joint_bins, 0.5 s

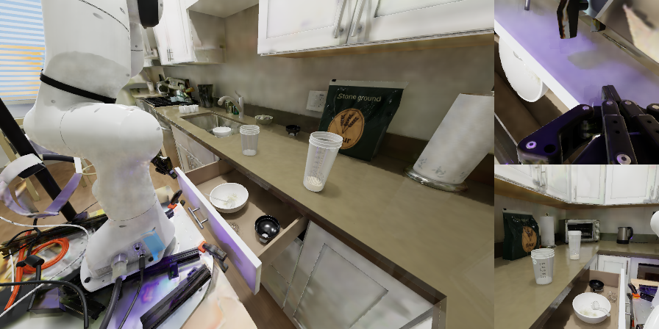R joints 37 22 39 -145 -48 114 93, 158 262 437, 36 -58 -73, -29 67 -68, 1. Camera 35 -418 855, 55 66 -51, 77 -64 0

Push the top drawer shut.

127 135 112 135 105 126 124 5
